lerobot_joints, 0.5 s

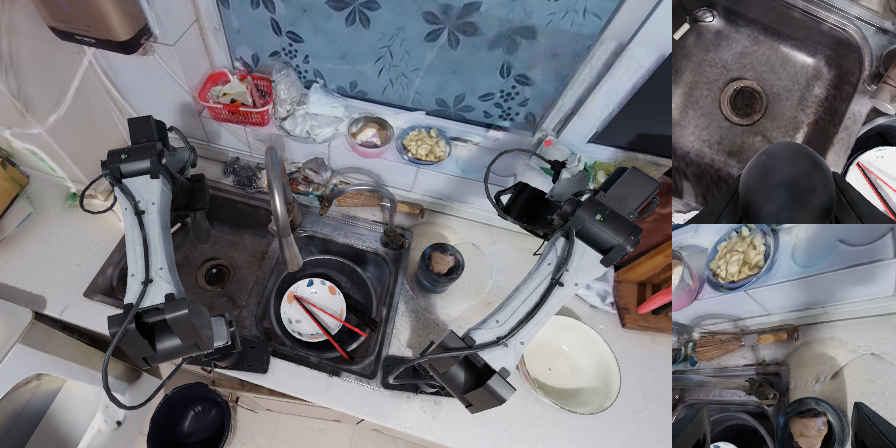R joints -40 72 94 -78 -38 -12, 264 -318 519, 74 18 -65, -11 -91 -39, 65. L joints 23 74 85 -81 7 6, 247 311 424, 37 3 -93, 25 -96 7, 37. Camera -155 -16 1065, 52 3 -85, 11 -99 3
{"right_j1.pos": -40.4, "right_j2.pos": 71.9, "right_j3.pos": 94.4, "right_j4.pos": -78.2, "right_j5.pos": -38.4, "right_j6.pos": -11.6, "right_grip.pos": 67, "left_j1.pos": 22.5, "left_j2.pos": 73.5, "left_j3.pos": 85.2, "left_j4.pos": -80.9, "left_j5.pos": 6.6, "left_j6.pos": 5.8, "left_grip.pos": 37}

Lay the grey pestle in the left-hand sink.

{"right_j1.pos": -40.4, "right_j2.pos": 71.9, "right_j3.pos": 94.4, "right_j4.pos": -78.2, "right_j5.pos": -38.4, "right_j6.pos": -11.6, "right_grip.pos": 67, "left_j1.pos": 24.9, "left_j2.pos": 85.7, "left_j3.pos": 78.0, "left_j4.pos": -73.4, "left_j5.pos": 1.2, "left_j6.pos": 4.1, "left_grip.pos": 0}
